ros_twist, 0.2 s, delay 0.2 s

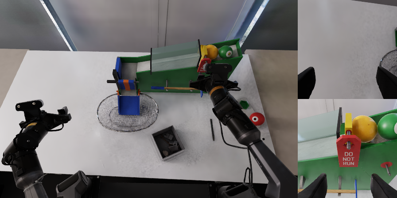R 409 -190 305, 87 2 -50, 3 -100 1, 56. L 243 391 266, 75 17 -64, 22 -97 0, 81. Camera 3 0 875, 46 5 -89, 6 -100 -2

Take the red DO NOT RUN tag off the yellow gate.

right_twist: {linear: {x: 0.055, y: 0.007, z: -0.032}, angular: {x: 0.01, y: -0.03, z: 0.00}}
right_gripper: {position: 0.055}
left_twist: {linear: {x: 0.000, y: 0.000, z: 0.000}, angular: {x: 0.00, y: 0.00, z: 0.00}}
left_gripper: {position: 0.081}
